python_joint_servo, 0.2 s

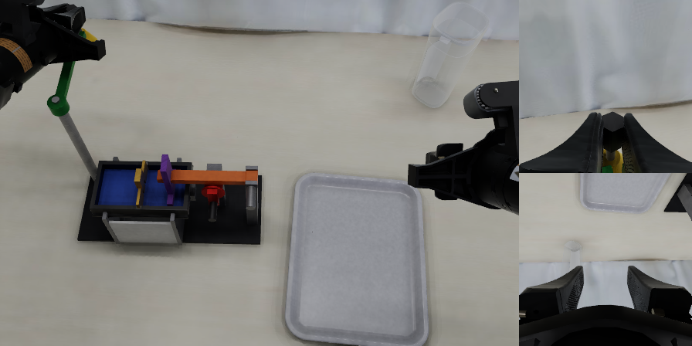R joints -5 64 -49 4 40 1, 301 -234 251, 61 17 -77, -16 98 9, 49. L joints -1 102 -59 30 -21 -24, 512 257 222, 92 -18 -35, -19 -98 -1, 14. Camera -15 -45 743, 50 4 -86, 8 -100 0
right.servo_j([-0.087, 1.118, -0.864, 0.075, 0.699, 0.020])
right.gripper.move(0.049)
left.servo_j([-0.010, 1.788, -1.029, 0.520, -0.361, -0.420])
left.gripper.move(0.014)

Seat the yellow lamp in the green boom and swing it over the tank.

right.servo_j([-0.090, 1.084, -0.837, 0.005, 0.659, -0.013])
left.servo_j([-0.010, 1.788, -1.029, 0.520, -0.361, -0.417])
left.gripper.move(0.000)
